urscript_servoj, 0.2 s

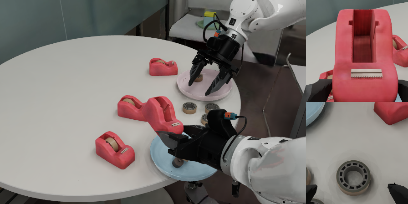R joints -108 -42 75 -127 15 41 30, 313 -83 68, 38 58 -72, 84 -54 0, 58. L joints 94 -5 -26 -121 -28 -30 35, 325 197 122, 85 -46 -24, -51 -82 -25, 50. Camera 192 712 562, 26 -78 -57, -95 -32 0
servoj([-1.8905, -0.7251, 1.3057, -2.2087, 0.2549, 0.7118, 0.5175]) # right
rq_move(50) # right
servoj([1.6393, -0.0792, -0.4475, -2.1170, -0.4893, -0.5185, 0.6068]) # left
rq_move(77) # left

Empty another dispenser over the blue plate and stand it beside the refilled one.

servoj([-1.8632, -0.7314, 1.2649, -2.1763, 0.2464, 0.6971, 0.5075]) # right
rq_move(49) # right
servoj([1.5941, -0.1796, -0.4818, -2.1811, -0.6220, -0.3326, 0.6229]) # left
rq_move(225) # left
